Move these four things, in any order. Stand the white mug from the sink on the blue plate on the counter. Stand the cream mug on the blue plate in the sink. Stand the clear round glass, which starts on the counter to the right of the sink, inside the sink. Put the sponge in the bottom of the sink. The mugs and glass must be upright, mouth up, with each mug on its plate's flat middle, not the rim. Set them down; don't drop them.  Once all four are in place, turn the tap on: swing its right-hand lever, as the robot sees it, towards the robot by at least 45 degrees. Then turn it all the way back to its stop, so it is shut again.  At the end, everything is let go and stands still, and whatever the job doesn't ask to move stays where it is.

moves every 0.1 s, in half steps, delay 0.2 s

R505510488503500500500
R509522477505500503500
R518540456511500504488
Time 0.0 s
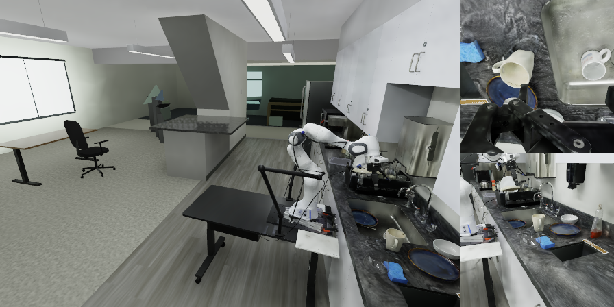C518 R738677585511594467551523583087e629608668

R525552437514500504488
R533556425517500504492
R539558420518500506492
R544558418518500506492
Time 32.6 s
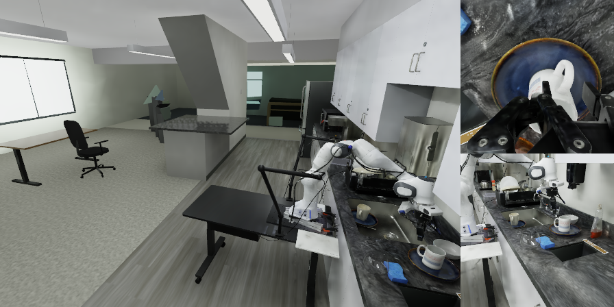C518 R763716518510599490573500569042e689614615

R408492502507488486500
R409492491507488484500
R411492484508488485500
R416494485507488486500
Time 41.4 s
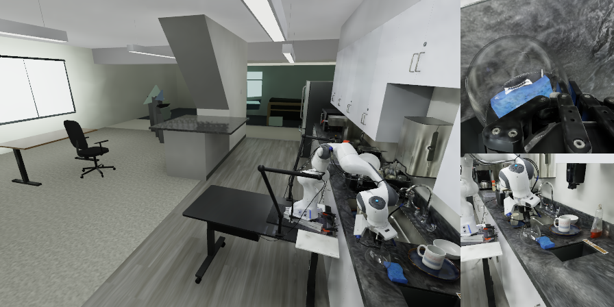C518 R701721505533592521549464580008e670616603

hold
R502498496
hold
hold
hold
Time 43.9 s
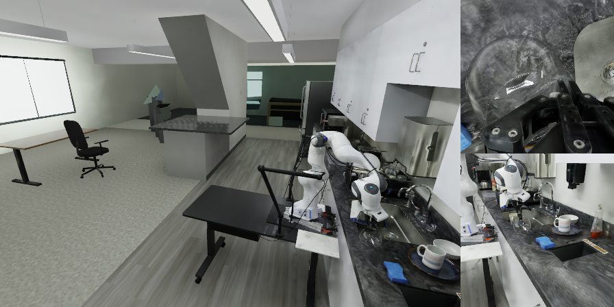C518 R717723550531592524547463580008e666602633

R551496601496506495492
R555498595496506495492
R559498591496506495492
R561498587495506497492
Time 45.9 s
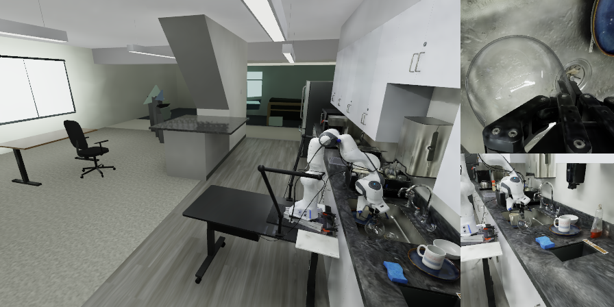C518 R755746596533591523548463579008e677603638

R503570510
R504550505
R501540502
R499534498494502500492
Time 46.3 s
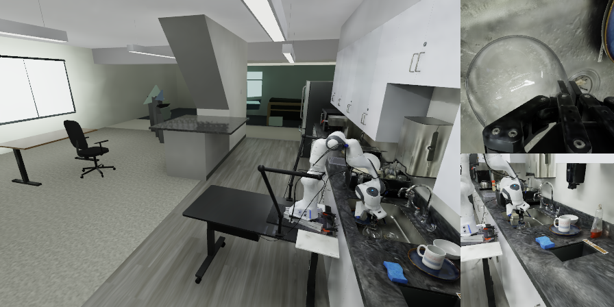C518 R756757599533591524548462579008e684606632

R496530498494502500492
R493530498494500500492
R493528498494500500492
R493526498493500501492
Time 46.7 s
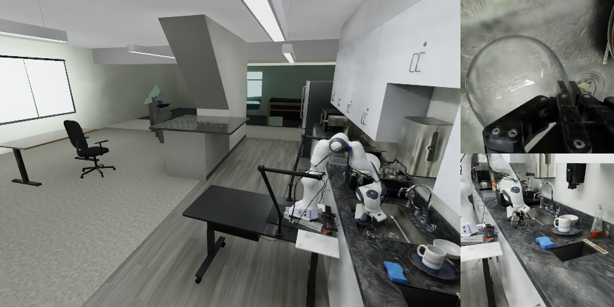C518 R757761599533591524548462579008e688608628

R493526498493502501492
R492522499493502501492
R490516498494500500492
R487512498494500500492
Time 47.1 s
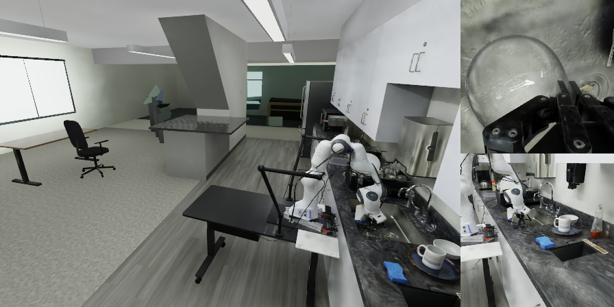C518 R757764599533591524548462579008e690610626

R489506496494500500492
R489504496494502500492
R486504496493502501492
R486504496493502501492
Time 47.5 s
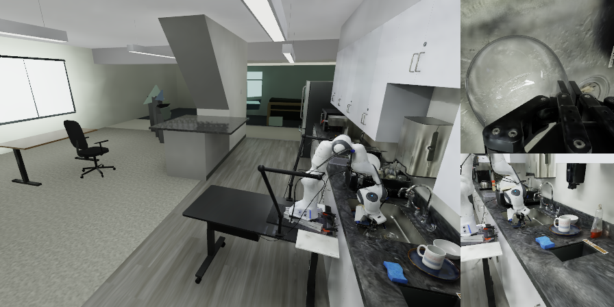C518 R758765599533591524548462579008e691611626

R487504500
R487504503
R490502506
R488502505
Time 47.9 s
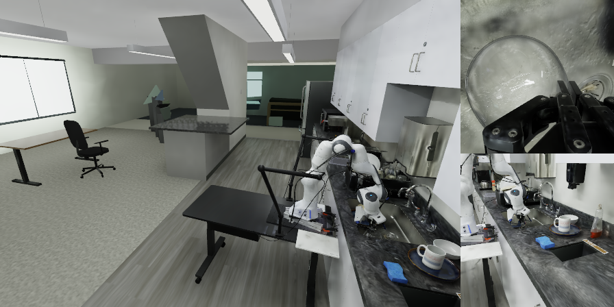C518 R757765598534592521548464580008e691611626

R488502505
R488502505
R490502503
R493500504
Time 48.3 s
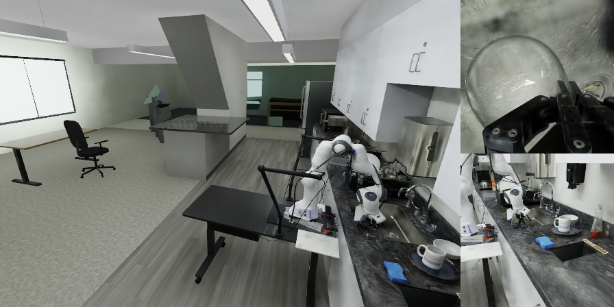C518 R757766598533592520548465580008e691610626

R496500501
hold
hold
hold
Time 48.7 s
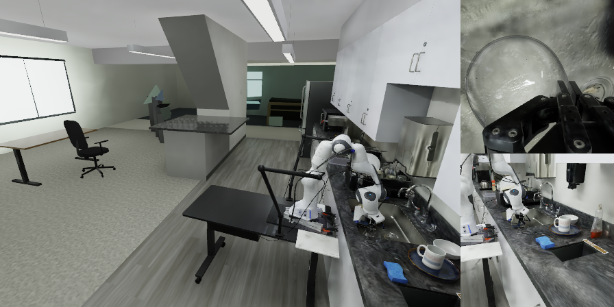C518 R756766599533592521548465580008e691610626

hold
R502500499502500499532
R502500499502500499532
R502500499502500499531
R505498496502500499521
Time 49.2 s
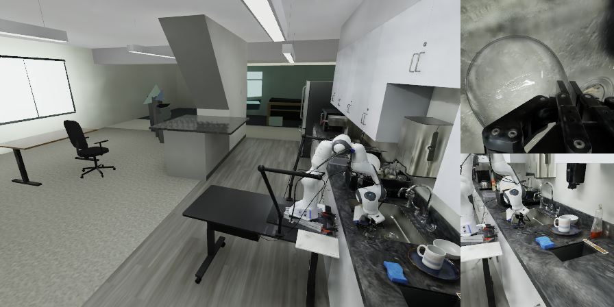C518 R755766599533592521549465580019e691610626

R509496495502500499511
R509496495
R509496495
R510496497
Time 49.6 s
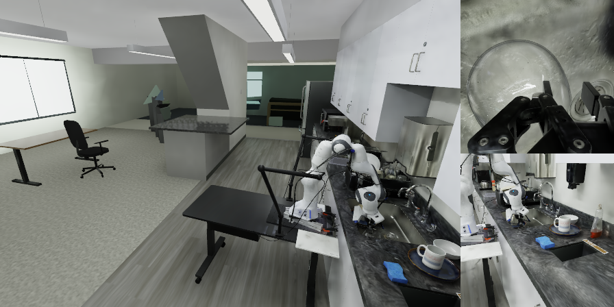C518 R755766599532592521549465580040e691610626

R507498499
R506500500
hold
hold
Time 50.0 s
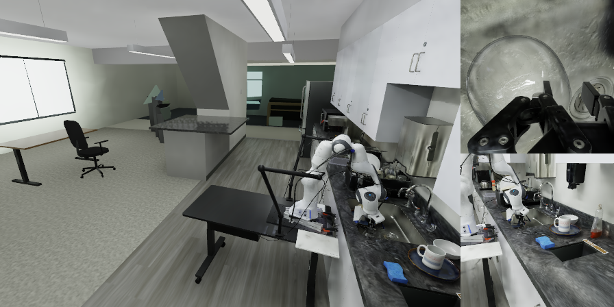C518 R756765599533592521549464580040e691610626

hold
R489476493
R478450487
R467418467497494500500
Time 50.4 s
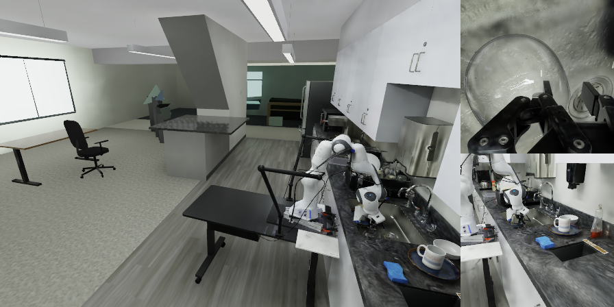C518 R756765599533592522548464580040e689610627

R456394454494488500500
R451400442492476499500
R450418435490468501500
R461448454493476501500
